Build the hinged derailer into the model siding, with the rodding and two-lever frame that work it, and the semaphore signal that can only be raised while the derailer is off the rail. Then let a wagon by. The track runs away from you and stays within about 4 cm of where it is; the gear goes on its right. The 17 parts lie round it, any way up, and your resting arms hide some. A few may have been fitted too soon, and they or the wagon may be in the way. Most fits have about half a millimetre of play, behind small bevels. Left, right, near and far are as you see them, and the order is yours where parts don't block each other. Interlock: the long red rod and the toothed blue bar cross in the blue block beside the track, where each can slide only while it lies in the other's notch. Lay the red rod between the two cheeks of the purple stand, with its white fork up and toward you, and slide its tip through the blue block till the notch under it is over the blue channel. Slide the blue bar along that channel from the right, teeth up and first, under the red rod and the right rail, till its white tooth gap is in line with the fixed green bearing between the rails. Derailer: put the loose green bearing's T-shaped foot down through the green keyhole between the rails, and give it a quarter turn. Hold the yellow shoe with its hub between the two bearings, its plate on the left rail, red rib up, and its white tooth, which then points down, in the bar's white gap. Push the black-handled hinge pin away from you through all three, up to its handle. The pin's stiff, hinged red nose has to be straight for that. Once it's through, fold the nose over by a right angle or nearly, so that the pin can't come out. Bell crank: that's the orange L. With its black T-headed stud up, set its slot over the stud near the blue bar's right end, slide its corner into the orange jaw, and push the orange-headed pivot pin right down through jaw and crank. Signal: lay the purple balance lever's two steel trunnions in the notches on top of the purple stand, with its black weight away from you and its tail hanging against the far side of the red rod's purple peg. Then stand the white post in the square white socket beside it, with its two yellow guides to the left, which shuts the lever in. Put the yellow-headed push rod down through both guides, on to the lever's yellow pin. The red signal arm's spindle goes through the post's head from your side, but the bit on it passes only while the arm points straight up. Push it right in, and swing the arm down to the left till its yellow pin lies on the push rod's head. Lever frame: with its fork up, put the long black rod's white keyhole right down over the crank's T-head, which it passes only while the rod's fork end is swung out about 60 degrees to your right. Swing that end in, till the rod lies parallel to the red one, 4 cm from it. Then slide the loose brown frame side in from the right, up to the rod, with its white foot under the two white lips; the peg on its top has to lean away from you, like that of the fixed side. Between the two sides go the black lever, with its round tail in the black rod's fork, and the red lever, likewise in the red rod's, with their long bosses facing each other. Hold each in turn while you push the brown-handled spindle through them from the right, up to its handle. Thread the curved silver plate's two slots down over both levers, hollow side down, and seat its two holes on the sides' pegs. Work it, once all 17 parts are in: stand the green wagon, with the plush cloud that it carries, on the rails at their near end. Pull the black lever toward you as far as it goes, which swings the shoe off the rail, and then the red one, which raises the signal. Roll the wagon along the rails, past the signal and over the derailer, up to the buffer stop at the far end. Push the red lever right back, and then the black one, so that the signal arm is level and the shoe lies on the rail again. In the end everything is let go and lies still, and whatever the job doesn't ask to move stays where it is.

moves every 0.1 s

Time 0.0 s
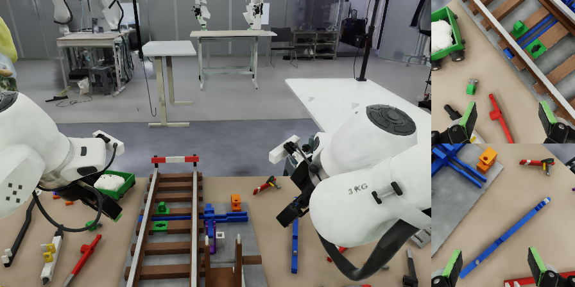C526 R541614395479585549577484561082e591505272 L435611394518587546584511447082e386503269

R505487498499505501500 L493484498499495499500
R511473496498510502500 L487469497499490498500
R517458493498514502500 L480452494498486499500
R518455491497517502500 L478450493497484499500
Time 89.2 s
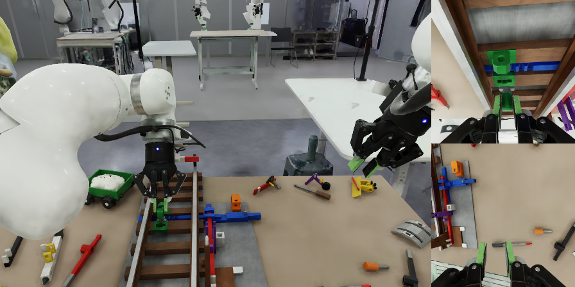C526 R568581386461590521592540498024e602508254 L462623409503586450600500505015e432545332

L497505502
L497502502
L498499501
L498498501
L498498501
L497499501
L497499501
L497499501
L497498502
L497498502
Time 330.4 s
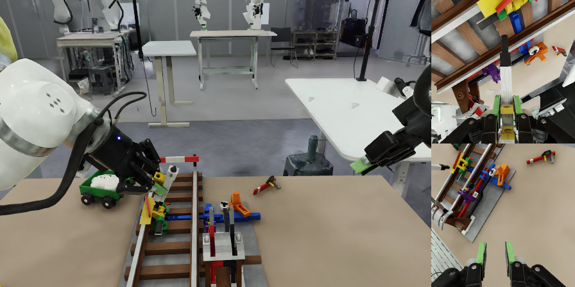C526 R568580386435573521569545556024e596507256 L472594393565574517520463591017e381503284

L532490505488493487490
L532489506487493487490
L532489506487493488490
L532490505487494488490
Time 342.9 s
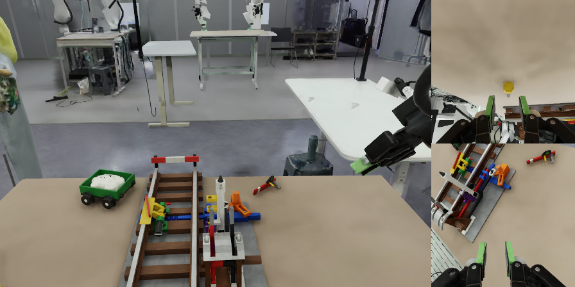C526 R568580386435573521569545556024e596507256 L381630362565575492511500599034e371504279

L507510502
L506506500
L506507499
L506507500
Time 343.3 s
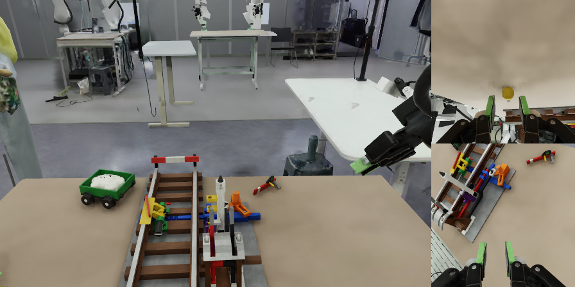C526 R568580386435573521569545556024e596507256 L384632362565575492512500599034e373504282

L504505501
L504505500
L505506500
L505506500
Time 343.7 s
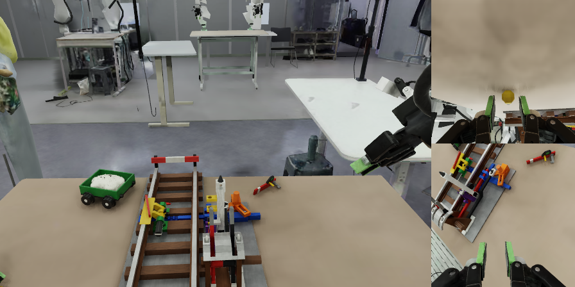C526 R568580386435573521569545556024e596507256 L385634361565575492512500599034e373504283

L503504501
hold
L500501501500500500466
L500501501500500500466
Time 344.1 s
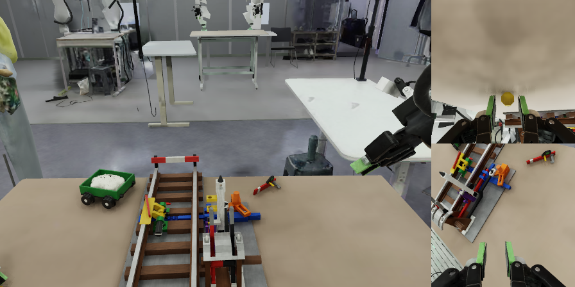C526 R568580386435573521569545556024e596507256 L386635362565575492512500599027e374504284

L500501500500500500468
L501500500500500500477
L501500500500500500482
L501500500500500500482
L502487500500500500482
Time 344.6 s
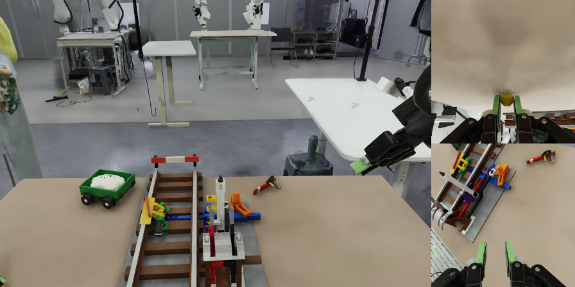C526 R568580386435573521569545556024e596507256 L386635362565575492512500599018e373504283

L503474501
L511469503506505499490
L518476504512510499490
L526486506514511500490
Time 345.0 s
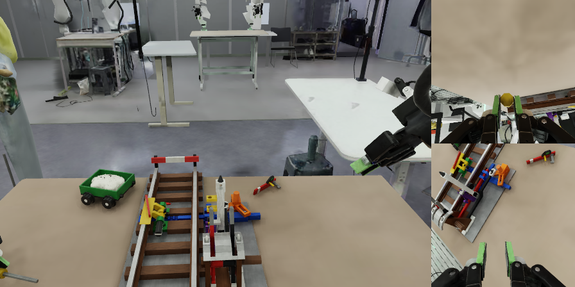C526 R568580386435573521569545556024e596507256 L392624364565575494522489597018e369505272

L527487508514511501490
L527486507514511500490
L527485507515511500490
L526486508515511500490
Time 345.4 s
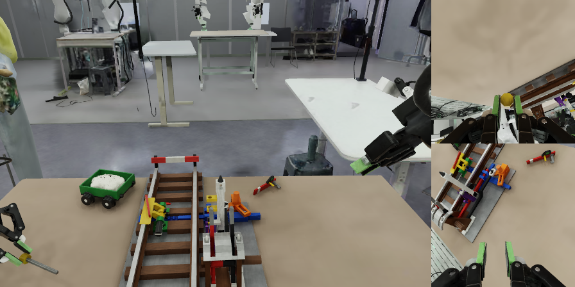C526 R568580386435573521569545556024e596507256 L403618367564576499538469587018e365507265

L527485508515511500490
L527485508514511501490
L528485508514511501490
L527485508514511501490
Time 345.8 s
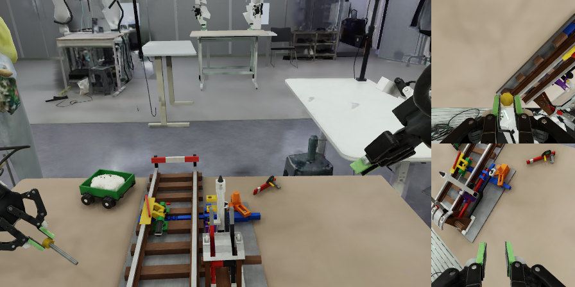C526 R568580386435573521569545556024e596507256 L414611370564577504553452570018e362508261

L526486508514511501490
L527486508515511501490
L528485508515511501490
L527485508514511501490
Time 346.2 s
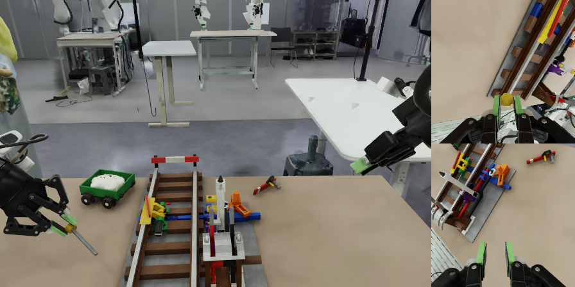C526 R568580386435573521569545556024e596507256 L426605374563577509565441547018e359509261

L527485508514511502490
L527485509514511502490e502498505
L527484509514511502490e503498505
L526484509514511502490
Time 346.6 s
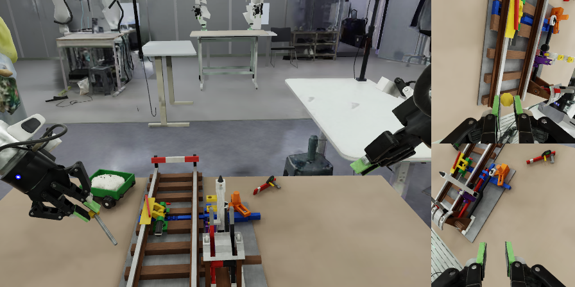C526 R568580386435573521569545556024e596507256 L437598377563577515573436522018e359509263

L526485510514511503490
L527486509514511503490
L526486509514511504490
L526485509514512504490
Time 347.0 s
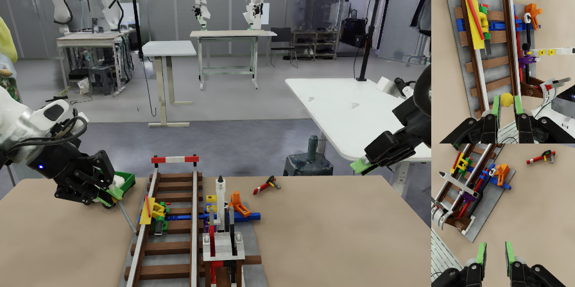C526 R568580386435573521569545556024e596507256 L448592381562576520578438494018e360508266

L526485509514511504490
L527485510514511504490
L527486510514511504490
L526485510513511504490
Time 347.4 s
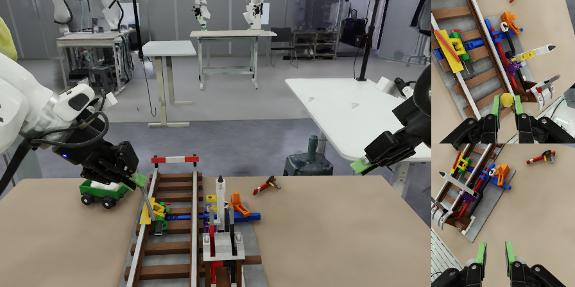C526 R568580386435573521569545556024e596507256 L460585384561575525579447468018e363507271

L526485510514511505490
L526484509514511505490
L527485509514511505490
L526485510513511505490
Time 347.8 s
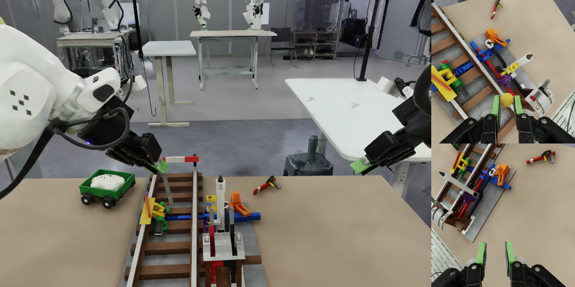C526 R568580386435573521569545556024e596507256 L471579388560574530574462445018e367505275

L526485510513511505490
L527484510514511505490
L526485510514510506490
L527485509514510506490
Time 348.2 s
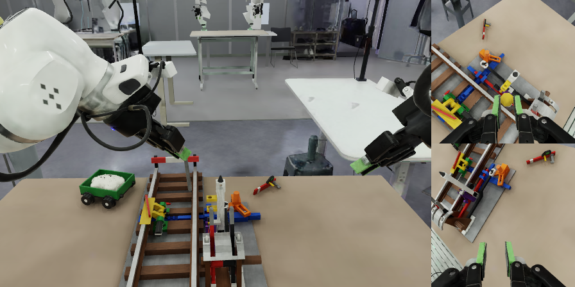C526 R568580386435573521569545556024e596507256 L483572391559573535566481427018e374504279

L527484510513511506490
L524487509513510506490
L521491509513510506490
L513507505507505503490
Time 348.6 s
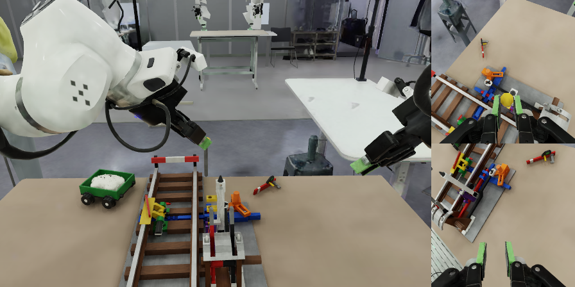C526 R568580386435573521569545556024e596507256 L492568394558572539555500416018e380503283

L506518503
L501521503
L501510501
L501508500
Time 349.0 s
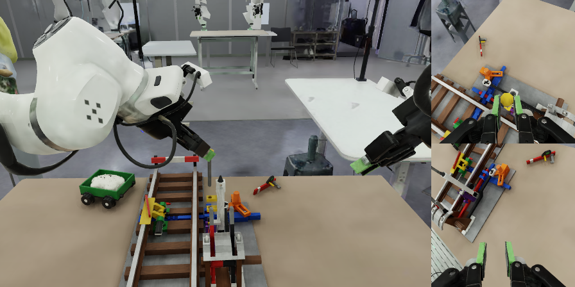C526 R568580386435573521569545556024e596507256 L493575395558572539555501416018e383503285

L500508501
L500510501
L500508501
L500506500
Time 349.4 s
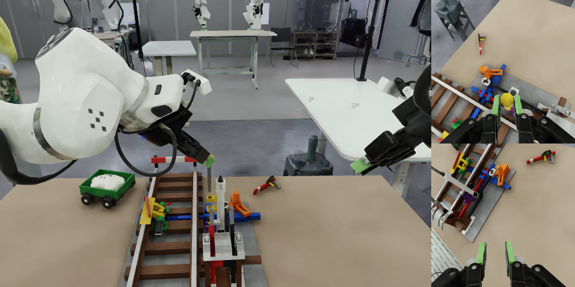C526 R568580386435573521569545556024e596507256 L493579395558572539555501416018e384503286

L500506500
L500507501
L500505501
L500502501
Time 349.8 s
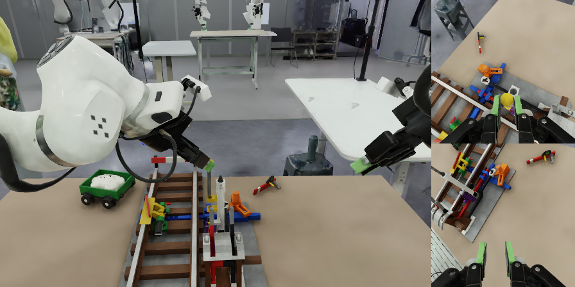C526 R568580386435573521569545556024e596507256 L493581395558572539555501416018e385503287

hold
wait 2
L501501501
L501504501500501500490
L501505501
